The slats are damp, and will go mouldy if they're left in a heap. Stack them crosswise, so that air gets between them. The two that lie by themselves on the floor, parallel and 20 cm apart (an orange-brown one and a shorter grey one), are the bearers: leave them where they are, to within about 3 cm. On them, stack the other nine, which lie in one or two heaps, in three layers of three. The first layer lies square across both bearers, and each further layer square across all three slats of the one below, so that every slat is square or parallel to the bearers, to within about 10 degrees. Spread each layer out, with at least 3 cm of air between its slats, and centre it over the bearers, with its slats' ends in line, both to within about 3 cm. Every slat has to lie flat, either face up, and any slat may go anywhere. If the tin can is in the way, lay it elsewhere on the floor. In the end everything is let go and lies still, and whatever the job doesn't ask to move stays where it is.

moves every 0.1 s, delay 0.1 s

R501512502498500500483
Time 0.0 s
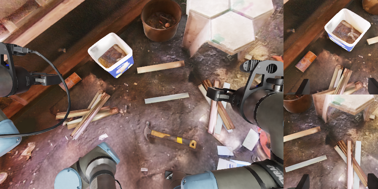C573 R556625286507588546599500485088 L410627303507588546599499488087

R503524505496501500483
R505546509491502500484
R506557511487502500500
R507570512483503500500
R507571513481503500500
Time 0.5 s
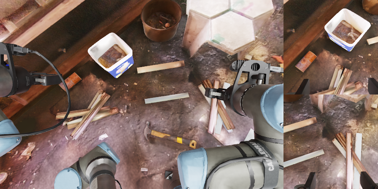C573 R558645290508594532598497483071 L410627303507588546599499488087

R507571513482503500500
R507567513484503500500
R506553509489502500500
R504540507492502500500
R502519503496500500500
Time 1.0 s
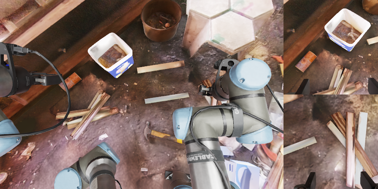C573 R561671295510599511598493480071 L410627303507588546599499488087

R501509502
hold
hold
hold
hold
R505510500500500500489
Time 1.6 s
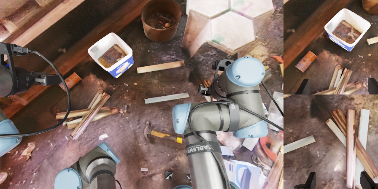C573 R561674295510599509598492480071 L410627303507588546599499488087

R509521500499500499489
R517540499497501498490
R522550499496501497500
R528560498495501496500
R529563498495501496500
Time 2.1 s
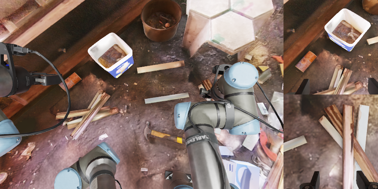C573 R569690295513599505597489479060 L410627303507588546599499488087

R528561498494501496500
R526558498495501496500
R520545499496501497500
R515535498498501498500
R508517499
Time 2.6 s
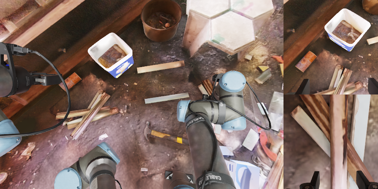C573 R579712295518598498596482479060 L410627303507588546599499488087

R504508499
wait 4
R501504500
R501508500
R502511499500500501500
R502511498
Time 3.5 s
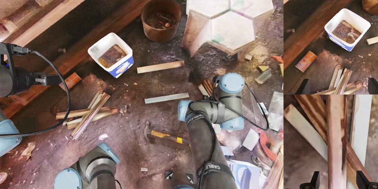C573 R581717295518598498596482479060 L410627303507588546599499488087

R501508499
R501508499
R501509499
R501511499
R501512499
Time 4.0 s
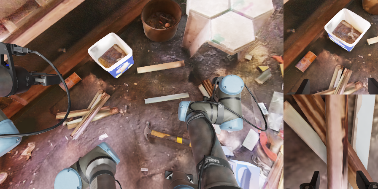C573 R581720295517598498596483479060 L410627303507588546599499488087

R501508499
R501504499
hold
hold
hold
R499500499500500500460
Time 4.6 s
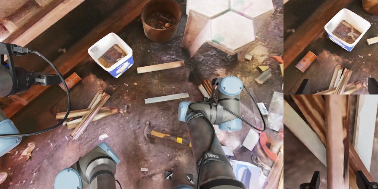C573 R582723295517598498596483479060 L410627303507588546599499488087

R499500499500500500460
R499500499500500500460
R500500500500500500460
R499490500500500500466
R499480500500500500466
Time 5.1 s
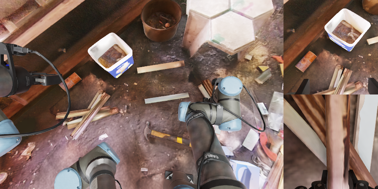C573 R582723294517598498596483479034 L410627303507588546599499488087

R497462502500500500466
R495453502
R485443507500498501490
R477441509500497502490
R463445516500496502490
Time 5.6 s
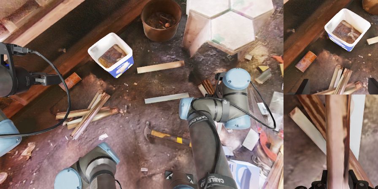C573 R577702296516599498597484481034 L410627303507588546599499488087

R456452518501496502490
R452465520501496501490
R455472519500497502490
R464482515
R472486512
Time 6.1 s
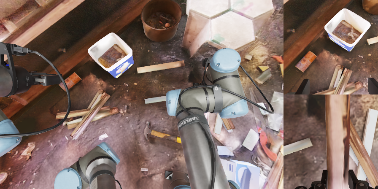C573 R558685304514599498598486485034 L410627303507588546599499488087

R486495505
R494498503
hold
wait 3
R489502504500499501490
R478503509500498501490
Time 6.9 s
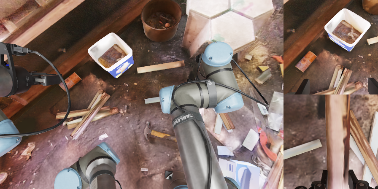C573 R554684305514599498598486485034 L410627303507588546599499488087

R458506517500495502490
R448508522500493503490
R436510526500491504490
R432511528500490505490
R429511529500489505490
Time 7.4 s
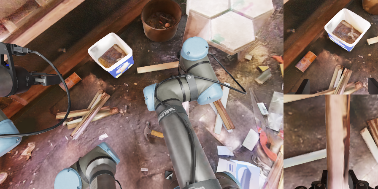C573 R534688313509600499599491495034 L410627303507588546599499488087

R428512529500488505490
R430516528500489505490
R431521528500490505490
R443538523500492504490
R453552519500494502490
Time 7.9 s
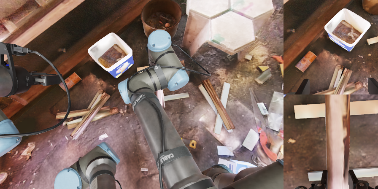C573 R502695326502600500599498511034 L410627303507588546599499488087

R474563510500497501490
R486563505
R497552500
R498540500
R499524499
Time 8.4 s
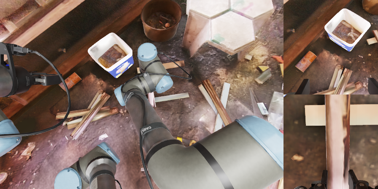C573 R493720330500600500599500515034 L410627303507588546599499488087

R500516499
R500508499499500500522
R500504500499500500522
R500502500500500500522
R500500500500500500514
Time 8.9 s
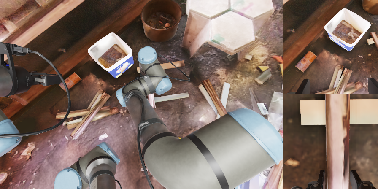C573 R493725329500600500599500515048 L410627303507588546599499488087

hold
hold
hold
hold
R500488500
R500476500
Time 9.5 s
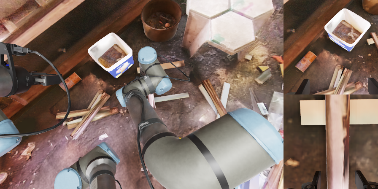C573 R493725329500600500599500515056 L410627303507588546599499488087

R505454499
R510443497
R528440490500498500507
R542448485499497500507
R559464479499496500506
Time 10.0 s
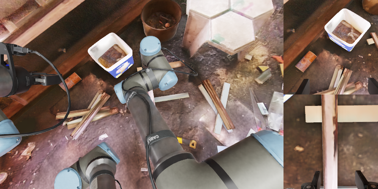C573 R501703326500600499599500517063 L410627303507588546599499488087

R565476477498496500500
R569488474498496500500
R569491475498496500500
R569493474498496500500
R570493474498496500500
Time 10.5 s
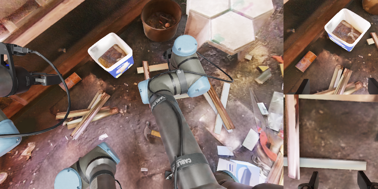C573 R528696317500600496598501522063 L410627303507588546599499488087

R570493474498496500500
R570494474498496500500
R570498474498495500500
R570504474498496499500
R567516475499496499500
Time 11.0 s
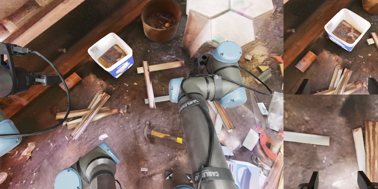C573 R559694306501600493596502529063 L410627303507588546599499488087

R565525476499497499500
R555537479
R548543482
R533540488
R524533491
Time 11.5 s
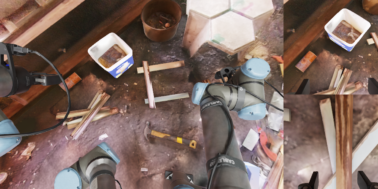C573 R585707297502600492595501532063 L410627303507588546599499488087

R511517496
R505508497
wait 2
R500504499
R500508499500500498500
R500508499
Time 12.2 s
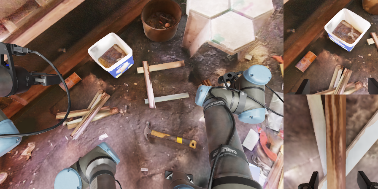C573 R589714295502600492595501532063 L410627303507588546599499488087

R499509500500499497500
R499509500
R499509500500499498500
R500508499500500498500
R500509499500500497500
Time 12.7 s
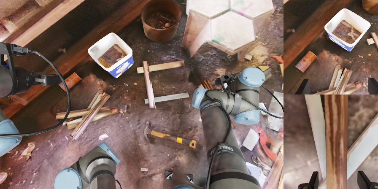C573 R589718295505600492594498533063 L410627303507588546599499488087

R500508499
R500509500
R500509499
R500509499
R500508499
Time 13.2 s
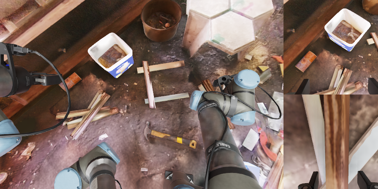C573 R589722295507599492594495533063 L410627303507588546599499488087

R500509500
R500508499
R501505499
R501501499
R500501500
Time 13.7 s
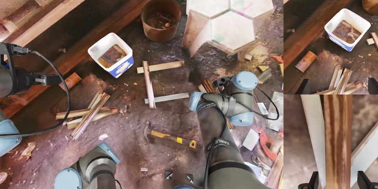C573 R589724294507599492594495533063 L410627303507588546599499488087

hold
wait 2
R500500500500500500460
R500500500501500500460
R500500500501500500460
R500500500500500500460
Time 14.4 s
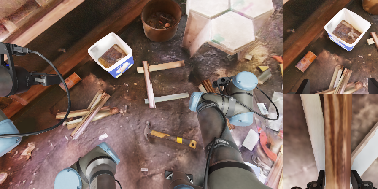C573 R589725294508599493594495533038 L410627303507588546599499488087

R500490501500500500462
R500480501500500500462
R499462501501500500462
R497453501
R489442503
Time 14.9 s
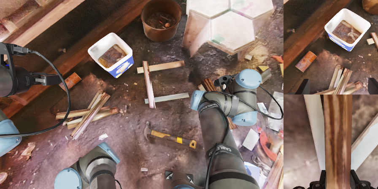C573 R589717294507599492594495533038 L410627303507588546599499488087

R481439504501501500490
R467441506501502501490
R459447507501503501490
R454460508
R455468507501502500490
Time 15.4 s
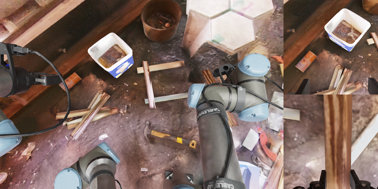C573 R577692296507600493595496530038 L410627303507588546599499488087

R464480505
R471484504
R486492502
R493495501
hold
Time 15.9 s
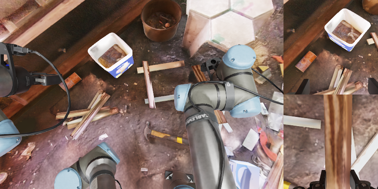C573 R564684298507600493596496529038 L410627303507588546599499488087

hold
R491501506
R482504511501501501490
R467508522501502501490
R459510527502503501490
R448511534502505502490
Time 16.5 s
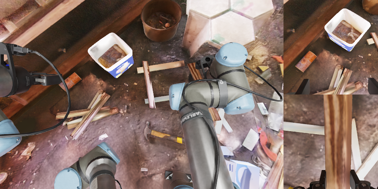C573 R556686302506600494596496528038 L410627303507588546599499488087

R443512536503506502490
R440513538503506503490
R440514538503505502490
R444522536502505503490
R446531535502505502490
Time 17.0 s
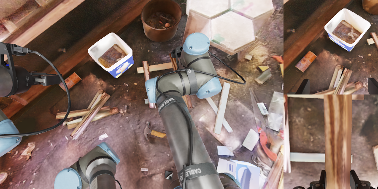C573 R531691318502600498598499519038 L410627303507588546599499488087

R459548526501504501490
R469558520
R485562509
R493558504
R499544499
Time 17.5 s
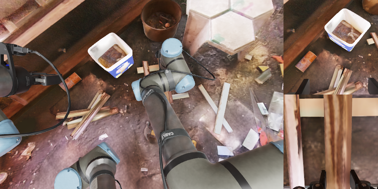C573 R516716328500600500599500515038 L410627303507588546599499488087

R500534499
R500520499
R500515500
R500508500501500500522
R500505500501500500522
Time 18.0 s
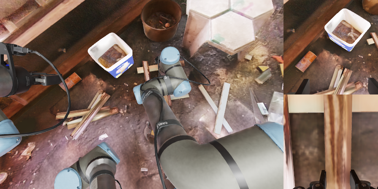C573 R515725328500600500599500515038 L410627303507588546599499488087

R500502499500500500522
R500500500500500500514
hold
hold
hold
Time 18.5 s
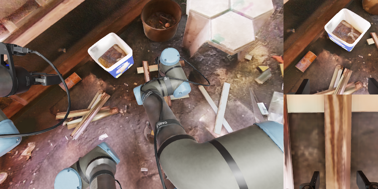C573 R515726328500600500599500515060 L410627303507588546599499488087

hold
R500488500
R500476500
R505454498500501500500
R509442496500503500500
R527439489500506501500
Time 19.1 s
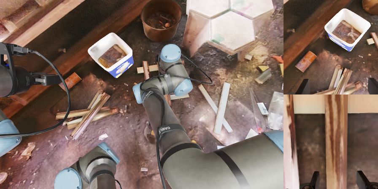C573 R517713327500600500599500514060 L410627303507588546599499488087

R540446482500508501500
R556462474499511501500
R561474471499512500500
R566486469498513501500
R567489468499513501500
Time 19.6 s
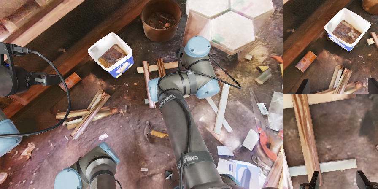C573 R540696317500600499600500498060 L410627303507588546599499488087

R567492468498513501500
R567493467499513500500
R567500468498513501500
R567506468499513501500
R562521471499511501500
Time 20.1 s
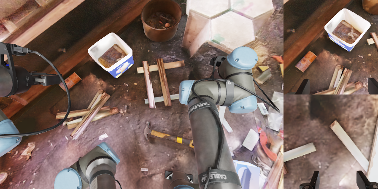C573 R567695304498600497598501480060 L410627303507588546599499488087

R558533472499510500500
R547546477499507500500
R539552481499506500500
R524546488
R518536491
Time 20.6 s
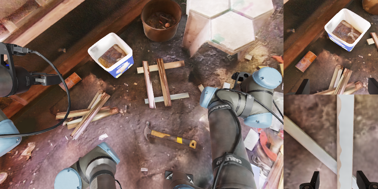C573 R591714293497600496594501467060 L410627303507588546599499488087

R508518496
R504508498
hold
hold
R500504500501499502500
R501508499502499503500
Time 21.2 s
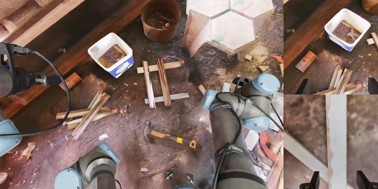C573 R593718293497600496594502467060 L410627303507588546599499488087

R501508499502500503500
R500508499501500503500
R500508500501500503500
R500508500501500503500
R500508500
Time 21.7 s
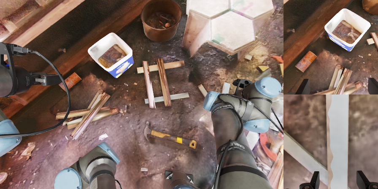C573 R593722292492600498594507467060 L410627303507588546599499488087

R499509499
R500508499
R499508500
R499509500
R499508500
